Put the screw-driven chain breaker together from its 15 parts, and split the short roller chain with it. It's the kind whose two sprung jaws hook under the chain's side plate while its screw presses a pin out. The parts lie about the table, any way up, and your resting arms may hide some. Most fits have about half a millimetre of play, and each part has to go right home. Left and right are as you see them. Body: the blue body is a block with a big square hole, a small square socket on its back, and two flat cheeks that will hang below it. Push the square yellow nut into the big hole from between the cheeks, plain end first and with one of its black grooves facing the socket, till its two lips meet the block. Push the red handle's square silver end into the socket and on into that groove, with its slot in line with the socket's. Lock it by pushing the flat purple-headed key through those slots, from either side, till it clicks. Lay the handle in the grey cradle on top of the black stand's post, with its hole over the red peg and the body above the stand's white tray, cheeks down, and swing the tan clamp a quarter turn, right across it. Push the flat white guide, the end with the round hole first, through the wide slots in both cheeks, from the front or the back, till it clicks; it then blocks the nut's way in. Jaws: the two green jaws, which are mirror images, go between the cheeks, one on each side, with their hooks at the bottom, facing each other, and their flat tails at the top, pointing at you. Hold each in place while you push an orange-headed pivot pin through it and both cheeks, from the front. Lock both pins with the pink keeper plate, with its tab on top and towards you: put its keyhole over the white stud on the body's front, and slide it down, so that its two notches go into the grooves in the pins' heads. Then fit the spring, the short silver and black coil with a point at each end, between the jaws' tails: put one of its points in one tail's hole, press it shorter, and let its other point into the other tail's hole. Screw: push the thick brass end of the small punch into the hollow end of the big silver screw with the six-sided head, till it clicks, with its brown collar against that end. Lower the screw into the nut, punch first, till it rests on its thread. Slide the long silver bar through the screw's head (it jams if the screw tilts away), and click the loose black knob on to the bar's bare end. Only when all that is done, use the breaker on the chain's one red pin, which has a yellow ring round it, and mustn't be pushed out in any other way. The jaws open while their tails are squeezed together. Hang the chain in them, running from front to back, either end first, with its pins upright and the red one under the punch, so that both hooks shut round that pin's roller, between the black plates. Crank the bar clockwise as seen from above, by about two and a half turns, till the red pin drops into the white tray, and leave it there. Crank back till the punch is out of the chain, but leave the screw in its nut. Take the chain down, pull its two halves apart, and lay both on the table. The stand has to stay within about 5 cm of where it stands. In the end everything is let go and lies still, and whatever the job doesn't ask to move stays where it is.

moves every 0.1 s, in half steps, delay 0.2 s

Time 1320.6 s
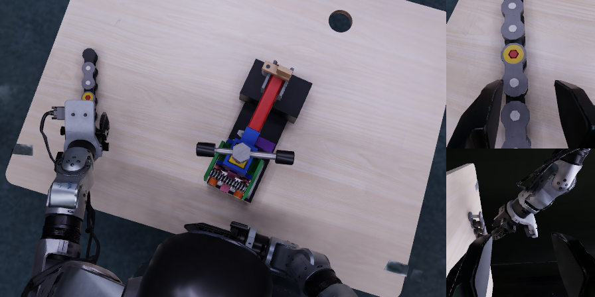C581 R482740256405498530502400501047e544705218 L437758310498568574600506497040e437707234

R495510489 L485508506494494493500
R495510489 L487508505494494493500
R497510488 L487504505494496493500
R497510488 L489502505497498495500
R497510488 L490498502
